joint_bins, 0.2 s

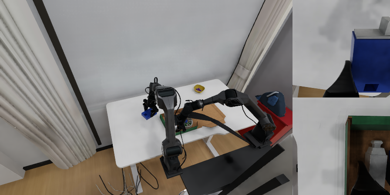R joints 55 141 -100 11 39 -45, 236 146 23, -2 27 -96, 100 7 0, 30. L joints -5 115 -79 13 63 55, 361 316 126, -11 19 -98, -92 -40 3, 64. Camera -323 530 961, 70 -20 -69, -28 -96 -1

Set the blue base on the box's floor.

128 127 128 128 130 129 74 128 128 128 128 128 128 129
